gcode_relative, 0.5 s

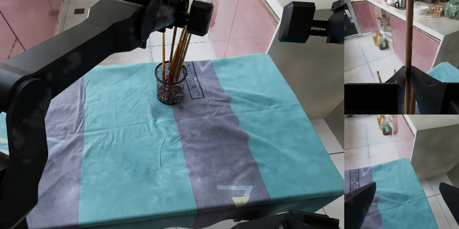R 329 -350 287, 72 -26 -64, -33 -94 2, 86. L 503 -110 263, 76 -52 -38, -56 -83 0, 5. Camera 14 8 550, 56 -13 -82, -20 -98 1

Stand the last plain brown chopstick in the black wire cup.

T2 G91 G1 X-10.5 Y6.6 Z-67.8 A0.0 B0.0 C0.0 S0.0
